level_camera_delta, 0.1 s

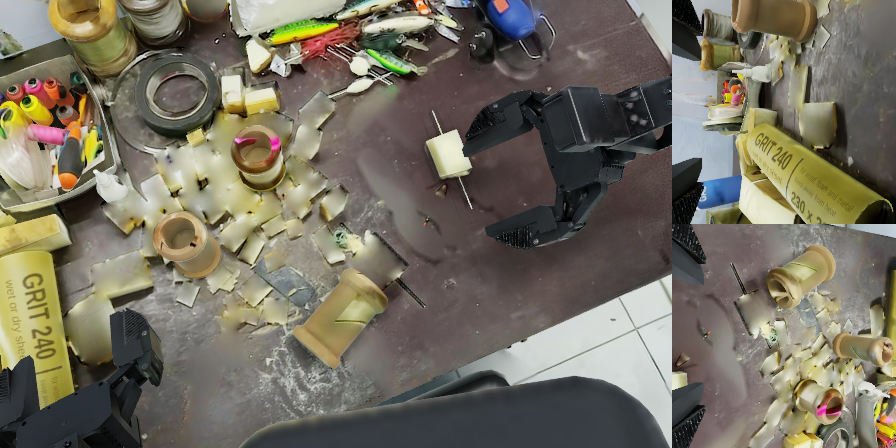R 149 670 237, -66 74 -9, -23 -9 97, 82. L -262 630 80, -38 58 72, -88 0 -47, 82. Camera 784, 0 96 29, 100 0 0

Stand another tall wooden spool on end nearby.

R454509463500473494500 L474487488500499501499
